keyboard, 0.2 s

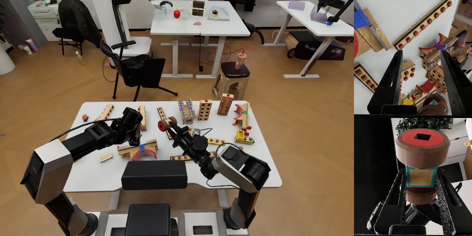R -26 581 418, -65 -6 76, -29 94 -17, 31. L -164 613 419, 10 77 63, 0 -64 77, 43. Camera 804, 1 78 63, 100 -1 0

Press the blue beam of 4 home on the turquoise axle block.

R> a4 r6 s3 i2 q4 l1 x31 L> a25 f8 w3 k3 q4 l1 x1
